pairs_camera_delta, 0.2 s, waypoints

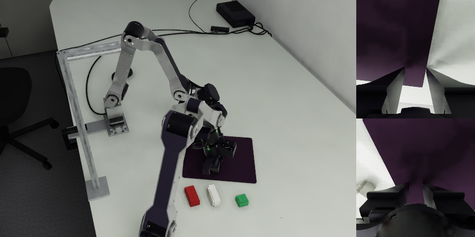R 133 171 1191, 22 74 64, 35 -67 65, 23. L 152 66 1305, 58 70 42, 12 -58 81, 34. Camera 955, 0 -73 -68

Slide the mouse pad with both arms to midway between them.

R: position x=-3 y=+13 z=-5 rotation rx=-1.5 ry=+0.0 rz=+0.8 grip=+1 | L: position x=-8 y=+12 z=-3 rotation rx=-0.3 ry=-0.6 rz=+2.3 grip=-1
